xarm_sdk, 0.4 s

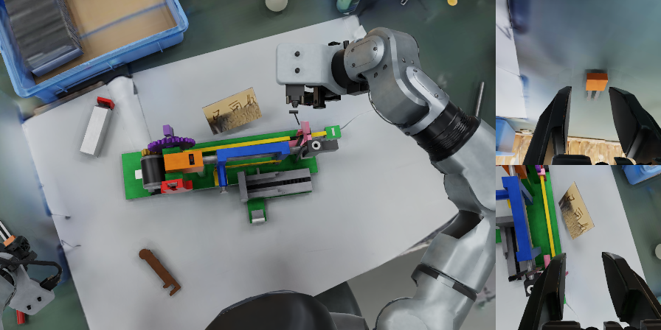R 354 -126 192, 25 49 -84, 94 -32 9, 31. L 271 390 28, 42 17 -89, -38 92 -1, 33. Camera 155 4 824, 17 -5 -98, -30 -95 0
right.set_servo_cartesian([353.8, -126.4, 192.3, 173.7, -32.8, 74.9])
right.set_gripper_position(325)
left.set_servo_cartesian([271.0, 390.0, 28.3, -179.5, 26.7, -157.3])
left.set_gripper_position(347)

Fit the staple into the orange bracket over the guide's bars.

right.set_servo_cartesian([353.8, -126.6, 192.4, 173.7, -32.7, 74.9])
right.set_gripper_position(333)
left.set_servo_cartesian([273.9, 397.3, 24.6, -179.8, 27.3, -156.5])
left.set_gripper_position(354)
